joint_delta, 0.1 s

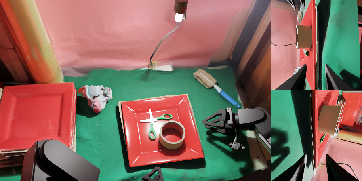R joints -55 54 73 -63 38 -15 -62, 506 -286 48, 20 90 -39, -1 40 91, 36. L joints 74 -3 -132 111 -8 41 -84, 351 -83 43, 84 -39 -38, -41 1 -91, 35. Camera 92 17 925, 55 -6 -83, -11 -99 0

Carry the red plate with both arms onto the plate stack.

R500500500500500500500499 L501498506498499502497499
